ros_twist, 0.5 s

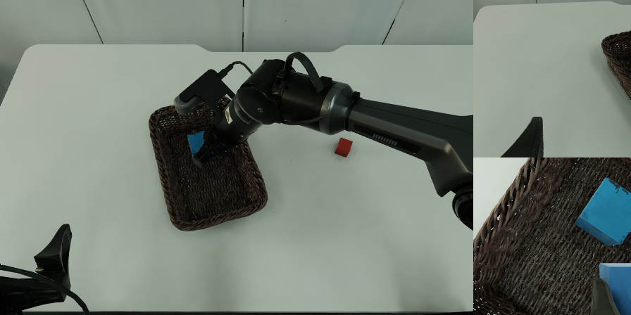R 332 86 155, 26 31 -91, 75 -66 -2, 29. L 118 313 295, 86 3 -50, 1 -100 -4, 100. Camera 5 62 672, 49 -1 -87, -3 -100 0

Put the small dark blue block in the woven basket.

right_twist: {linear: {x: -0.013, y: 0.041, z: -0.140}, angular: {x: -0.05, y: -0.01, z: -0.91}}
right_gripper: {position: 0.000}
left_twist: {linear: {x: 0.000, y: 0.000, z: 0.000}, angular: {x: 0.00, y: 0.00, z: 0.00}}
left_gripper: {position: 0.100}
